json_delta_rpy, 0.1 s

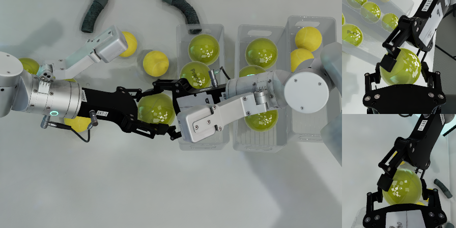R 516 24 171, 0 86 -51, 82 29 49, 62. L 512 34 168, -1 -85 -52, -82 -29 49, 69. Camera 304 -2 867, 28 1 -96, -1 -100 -1

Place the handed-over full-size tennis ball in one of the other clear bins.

{"right": {"position": {"x": 2.2, "y": -7.2, "z": 0.4}, "rotation": {"roll": -0.6, "pitch": 0.0, "yaw": -0.7}, "grip": 0.70}, "left": {"position": {"x": -0.5, "y": 9.1, "z": 4.7}, "rotation": {"roll": 0.1, "pitch": 0.0, "yaw": 0.4}, "grip": 1.00}}
